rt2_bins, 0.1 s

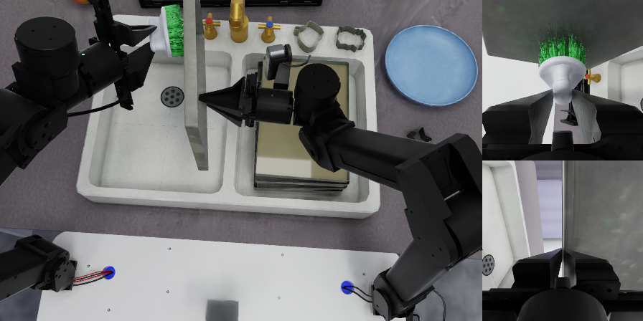R 294 46 192, 5 100 -1, 2 1 100, 2. L 353 129 275, 78 -50 -38, -47 -6 -88, 23. Camera -14 -32 816, 31 2 -95, 7 -100 1

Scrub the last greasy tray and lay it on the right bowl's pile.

0 127 128 128 128 128 129 255 128 130 125 129 131 129 255
